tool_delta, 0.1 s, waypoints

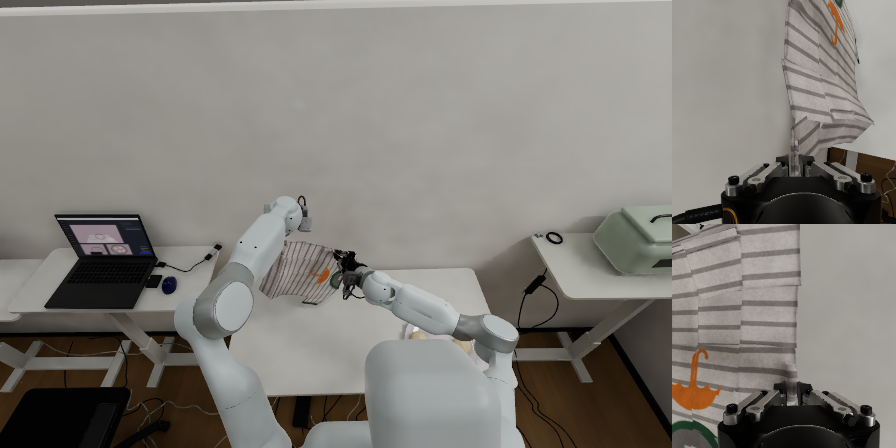R -24 970 797, -48 34 81, 32 -79 53, 12. L -234 863 761, -29 86 42, 3 45 -89, 12. Camera 1356, -1 72 70, 100 2 0

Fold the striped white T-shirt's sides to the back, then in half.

R508508483501486490488 L505506516500507496488
